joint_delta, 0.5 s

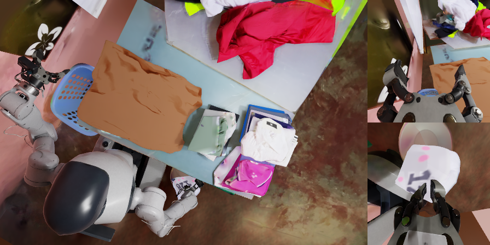R joints 53 73 -63 -60 -56 -12 32, -131 -499 -304, -4 -5 -100, -55 -83 7, 9. L joints 71 -63 -121 -131 35 -10 -76, 454 339 380, 92 -27 -27, -28 -96 -1, 121. Camera 489 -197 1419, -10 -5 -99, 35 -94 2

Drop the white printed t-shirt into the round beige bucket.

R519495495532495497485491
